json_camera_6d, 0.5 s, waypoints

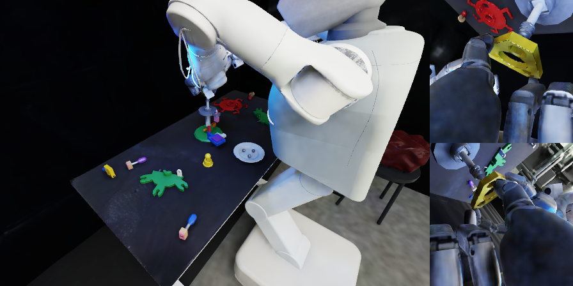R -3 -300 952, -15 99 5, 94 16 -31, 42, tips -51 -68 202, -48 -121 203, -26 -75 100, -5 -78 93, 13 -85 83. L -43 -237 912, 22 40 89, -90 -26 34, 72, tips -53 57 199, -55 143 199, -25 77 99, -4 79 94, 15 84 84. Camera 622, 0 -79 -62
{"right": {"position": [-0.003, -0.300, 0.952], "rotation": [0.314, 0.001, 0.949, 0.937, 0.162, -0.310], "gripper": 0.042, "thumb": [-0.051, -0.068, 0.202], "index": [-0.048, -0.121, 0.203], "middle": [-0.026, -0.075, 0.100], "ring": [-0.005, -0.078, 0.093], "little": [0.013, -0.085, 0.083]}, "left": {"position": [-0.043, -0.237, 0.912], "rotation": [-0.368, 0.880, -0.300, -0.903, -0.263, 0.339], "gripper": 0.072, "thumb": [-0.053, 0.057, 0.199], "index": [-0.055, 0.143, 0.199], "middle": [-0.025, 0.077, 0.099], "ring": [-0.004, 0.079, 0.094], "little": [0.015, 0.084, 0.084]}}

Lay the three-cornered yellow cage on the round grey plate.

{"right": {"position": [-0.003, -0.300, 0.952], "rotation": [0.316, 0.000, 0.949, 0.936, 0.161, -0.312], "gripper": 0.045, "thumb": [-0.051, -0.069, 0.202], "index": [-0.048, -0.121, 0.203], "middle": [-0.026, -0.076, 0.100], "ring": [-0.005, -0.078, 0.093], "little": [0.013, -0.085, 0.083]}, "left": {"position": [-0.042, -0.213, 0.935], "rotation": [-0.375, 0.880, -0.291, -0.900, -0.271, 0.340], "gripper": 0.029, "thumb": [-0.053, 0.056, 0.199], "index": [-0.055, 0.143, 0.199], "middle": [-0.025, 0.077, 0.099], "ring": [-0.004, 0.079, 0.094], "little": [0.015, 0.084, 0.084]}}
